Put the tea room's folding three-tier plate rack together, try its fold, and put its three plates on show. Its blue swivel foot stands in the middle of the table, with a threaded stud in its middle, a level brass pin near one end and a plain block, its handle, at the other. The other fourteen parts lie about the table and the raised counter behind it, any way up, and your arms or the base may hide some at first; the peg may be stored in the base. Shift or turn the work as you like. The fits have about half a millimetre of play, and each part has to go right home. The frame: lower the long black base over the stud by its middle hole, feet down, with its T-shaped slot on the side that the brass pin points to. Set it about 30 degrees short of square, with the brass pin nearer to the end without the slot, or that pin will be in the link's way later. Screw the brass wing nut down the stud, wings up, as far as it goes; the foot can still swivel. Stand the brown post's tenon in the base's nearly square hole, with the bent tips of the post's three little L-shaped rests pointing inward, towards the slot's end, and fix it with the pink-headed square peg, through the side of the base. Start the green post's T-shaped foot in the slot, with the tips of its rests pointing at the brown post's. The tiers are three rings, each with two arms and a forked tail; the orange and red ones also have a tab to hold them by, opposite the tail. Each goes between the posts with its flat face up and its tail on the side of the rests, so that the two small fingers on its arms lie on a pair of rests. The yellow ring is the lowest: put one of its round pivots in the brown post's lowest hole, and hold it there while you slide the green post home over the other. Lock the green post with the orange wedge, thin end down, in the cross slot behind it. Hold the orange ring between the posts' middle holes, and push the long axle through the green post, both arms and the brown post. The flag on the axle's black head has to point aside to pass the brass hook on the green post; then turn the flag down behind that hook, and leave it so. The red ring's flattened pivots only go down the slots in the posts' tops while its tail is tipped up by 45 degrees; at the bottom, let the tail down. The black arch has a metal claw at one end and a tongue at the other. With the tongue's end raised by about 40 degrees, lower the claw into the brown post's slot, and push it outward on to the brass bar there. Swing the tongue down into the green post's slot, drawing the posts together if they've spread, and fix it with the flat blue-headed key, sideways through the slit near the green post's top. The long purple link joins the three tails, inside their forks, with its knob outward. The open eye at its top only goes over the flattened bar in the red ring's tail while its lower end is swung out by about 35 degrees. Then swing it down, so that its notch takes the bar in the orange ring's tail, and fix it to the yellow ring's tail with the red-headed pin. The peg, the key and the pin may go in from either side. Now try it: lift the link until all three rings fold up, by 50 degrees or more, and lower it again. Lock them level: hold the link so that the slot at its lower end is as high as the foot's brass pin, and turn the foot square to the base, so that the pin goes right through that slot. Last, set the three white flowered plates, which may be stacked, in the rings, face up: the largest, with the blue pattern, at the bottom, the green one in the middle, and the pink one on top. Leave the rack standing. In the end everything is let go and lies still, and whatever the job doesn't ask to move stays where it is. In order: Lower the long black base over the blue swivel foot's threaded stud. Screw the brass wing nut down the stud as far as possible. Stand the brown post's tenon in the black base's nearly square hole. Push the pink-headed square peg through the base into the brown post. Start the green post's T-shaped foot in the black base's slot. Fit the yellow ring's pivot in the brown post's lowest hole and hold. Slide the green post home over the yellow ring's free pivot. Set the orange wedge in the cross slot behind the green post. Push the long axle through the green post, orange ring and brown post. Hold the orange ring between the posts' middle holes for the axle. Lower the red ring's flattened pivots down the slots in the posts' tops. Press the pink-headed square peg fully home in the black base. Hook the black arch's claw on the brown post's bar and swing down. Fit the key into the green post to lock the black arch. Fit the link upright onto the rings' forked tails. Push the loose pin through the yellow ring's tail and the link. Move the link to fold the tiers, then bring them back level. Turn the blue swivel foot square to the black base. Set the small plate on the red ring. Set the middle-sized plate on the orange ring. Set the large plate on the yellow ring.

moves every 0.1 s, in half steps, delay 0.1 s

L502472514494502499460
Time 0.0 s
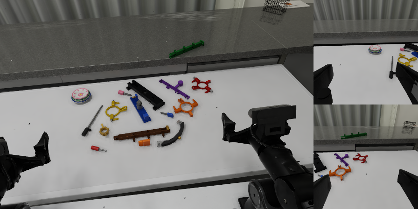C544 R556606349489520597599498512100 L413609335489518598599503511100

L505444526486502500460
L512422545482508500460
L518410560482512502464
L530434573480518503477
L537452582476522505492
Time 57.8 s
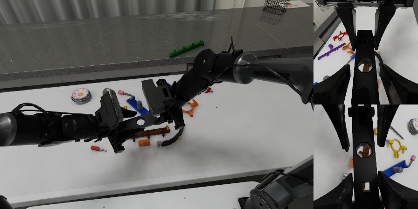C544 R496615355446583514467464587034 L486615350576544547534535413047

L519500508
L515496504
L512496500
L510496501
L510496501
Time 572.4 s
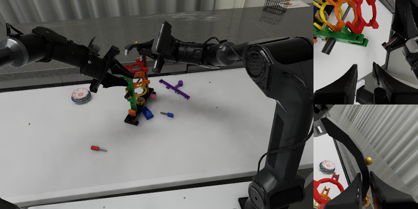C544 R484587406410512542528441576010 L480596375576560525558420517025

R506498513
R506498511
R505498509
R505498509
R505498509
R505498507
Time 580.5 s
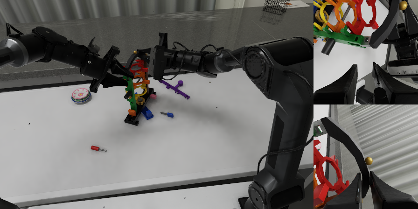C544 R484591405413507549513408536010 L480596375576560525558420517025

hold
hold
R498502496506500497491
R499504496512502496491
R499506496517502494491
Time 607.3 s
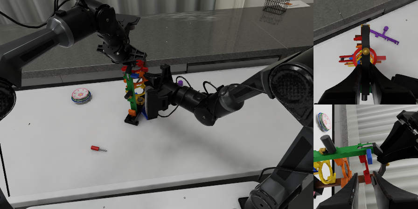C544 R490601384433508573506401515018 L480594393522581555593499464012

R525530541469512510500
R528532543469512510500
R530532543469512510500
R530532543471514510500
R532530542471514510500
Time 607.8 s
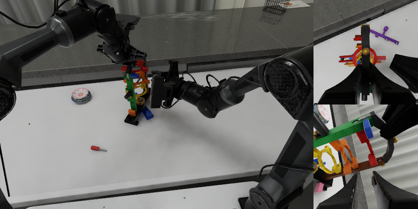C544 R496605393438516577516407533018 L480594393522581555593499464012

R534530542471516510500
R536530542471516512500
R536530542471516512500
R538532543471518512500
R540532545471520512500
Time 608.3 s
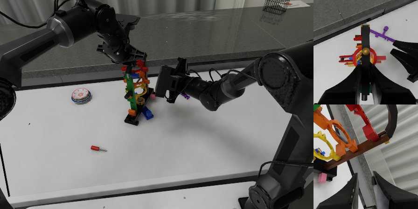C544 R503610401445525580528416546018 L480594393522581555593499464012

R547534552469524512500
R552534560467526512500
R555536564465530511500
R557536565465532511500
R540526545475524507500
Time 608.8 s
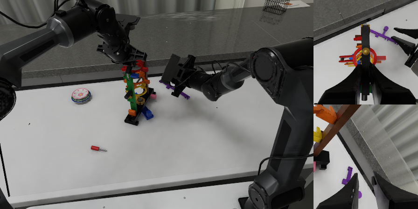C544 R512616413457538582544430556018 L480594393522581555593499464012

R542526547475526507500
R545526555471530508500
R538518542476524505500
R538520542474526505500
R538522547470528504500
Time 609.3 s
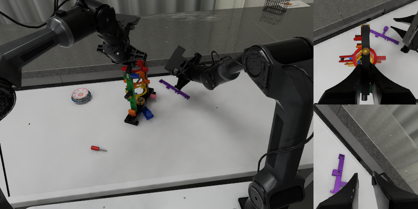C544 R519622424469550581556441558018 L480594393522581555593499464012

R533522552466530502500
R526522547466530502500
R512518533468524500500
R501514520469518498500
R491508509472512500500
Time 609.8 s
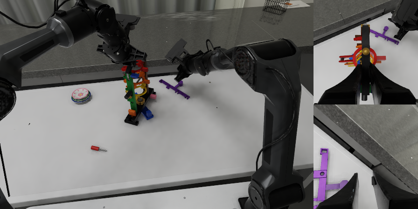C544 R524628435483565574569454556018 L480594393522581555593499464012

R480504503472508500500
R475500495474504499500
R473498491476502499500
R472496485476500499500
R472496484476500499500
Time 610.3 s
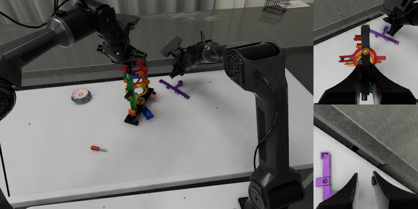C544 R521632438487577563573465559018 L480594393522581555593499464012

R471494480476498499500
R471494476476498501500
R468494474478496501500
R468492472478496501500
R468492470478494501500
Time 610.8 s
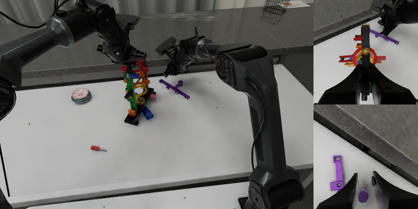C544 R515634437485584552574475562018 L480594393522581555593499464012

R470492468480494501500
R478488469484494500500
R482488470486494500500
R486490472488494500500
R486490472488494500500
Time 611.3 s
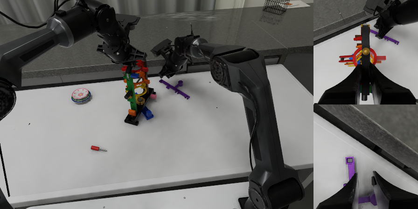C544 R510637436483588544574482564018 L480594393522581555593499464012

R484492472488494500500
R484492472488494498500
R484490472488492498500
R488484473490494499500
R493480475492494499500
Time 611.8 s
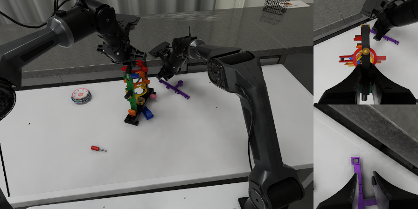C544 R508639435482590540574485566018 L480594393522581555593499464012

R495478476494494499500
R497478476496494497500
R497478476496496497500
R497478476494496499500
R499478480496496499500
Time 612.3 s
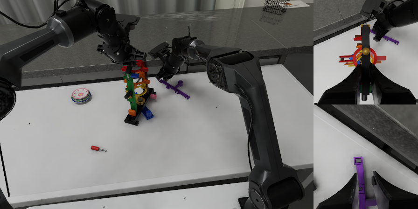C544 R508640434482591538573487567018 L480594393522581555593499464012

R500480486
R499486492
R499496494
R501504496
R502506498
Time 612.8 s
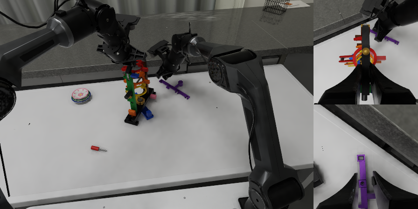C544 R507637432482591537572487568018 L480594393522581555593499464012

hold
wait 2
R499514506500500500506
R495526511500500500506
R494534513
R494536515
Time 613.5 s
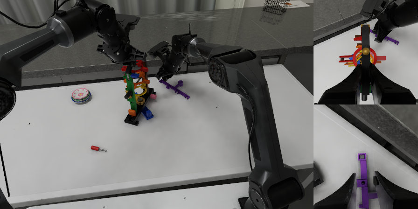C544 R507639432482592536572487568024 L480594393522581555593499464012

R492528515
R492520517
R490516517
R490516517
R492518517
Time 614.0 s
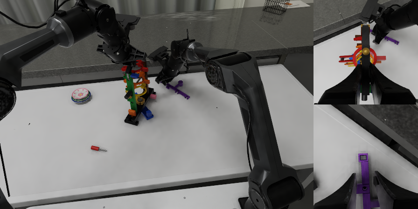C544 R507644432482592535572488568024 L480594393522581555593499464012

R492514515
R494508513
R493504511
R493500511
R495500511
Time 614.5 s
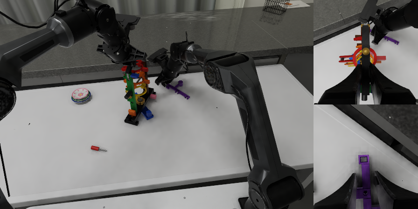C544 R507646433482592535572488568024 L480594393522581555593499464012

R495502509
R499502504
R498500502
hold
hold
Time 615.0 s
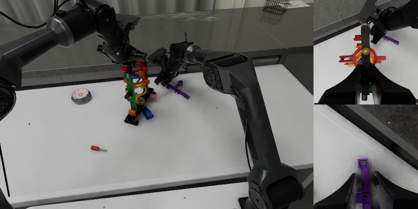C544 R506646434482591537572487568024 L480594393522581555593499464012

hold
R500500500
R502502500
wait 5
R502502500498500498476
R502502500498500498476
R500502500500500498490
R502502498498500498490
R502502498498500498490
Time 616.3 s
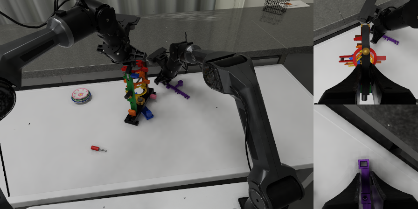C544 R506646435482591537572487568011 L480594393522581555593499464012

hold
hold
hold
hold
R510480501502498498490 L500500500500500500514
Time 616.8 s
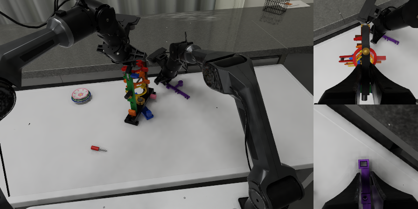C544 R506646435482591536572487568011 L480594393522581555593499464012

R520458499501496496490 L500500500500500500512
R544446496505488489490 L500498500500500500508
R566436497510480485490 L500496500
R571438501512480486490 L500494500
R580454494510478483490 L500494500
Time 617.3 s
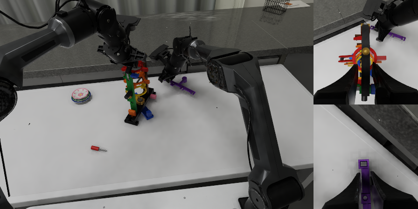C544 R513639434484592537564481574011 L480595393522581555593499464023

R585468485510476481490 L500494500
R582476481508476481490 L500494500
R584480481509476479490 L500496500
R584482481510474481490
R578486482510476481490
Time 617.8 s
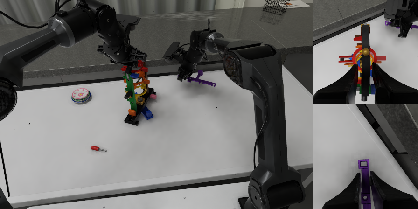C544 R529635429490592537547471584011 L480594393522581555593499464023

R580492478510474481490
R579496472510474481490
R573498470508476481490
R570500463507474479490
R569502455505472475490
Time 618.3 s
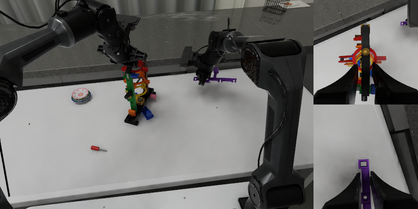C544 R544634423495592539525463589011 L480594393522581555593499464023

R552502465504478481490
R543504462503474477490
R540504454503472473490
R533506443500466470490
R527506442500464466490
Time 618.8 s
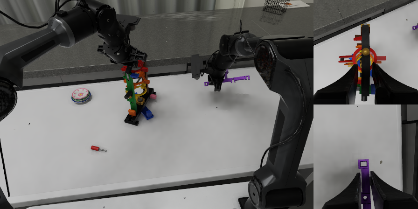C544 R551633414500591541503459591011 L480594393522581555593499464023

R519504443500462466490
R511506444500462466490
R501504445500462466490
R497504448500462466490
R494502452499462464490
